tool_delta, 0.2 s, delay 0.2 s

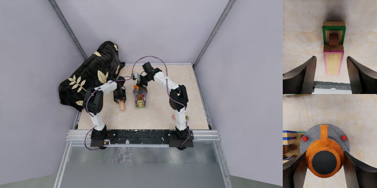R -36 833 533, -71 71 1, -3 -4 100, 60. L -204 941 435, -1 100 -2, 98 1 17, 53. Camera 979, -2 88 48, 100 2 0

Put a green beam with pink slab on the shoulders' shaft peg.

R506497496500502501459 L503501514500500500499
